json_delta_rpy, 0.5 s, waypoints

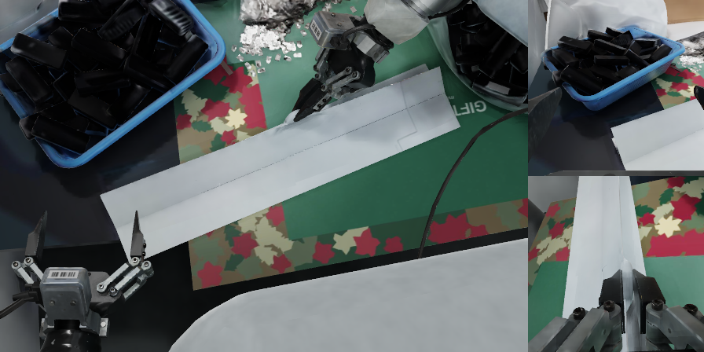R 412 -62 43, -37 70 -61, 92 19 -33, 9. L 299 204 150, 95 -16 -26, -17 -98 -1, 101. Camera 91 43 923, 27 -5 -96, -18 -98 0

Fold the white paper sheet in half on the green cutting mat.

{"right": {"position": {"x": -0.2, "y": 0.4, "z": 0.3}, "rotation": {"roll": 0.2, "pitch": -0.4, "yaw": 0.1}, "grip": 0.39}, "left": {"position": {"x": 0.3, "y": 0.8, "z": -0.1}, "rotation": {"roll": -0.1, "pitch": 0.0, "yaw": 0.0}}}
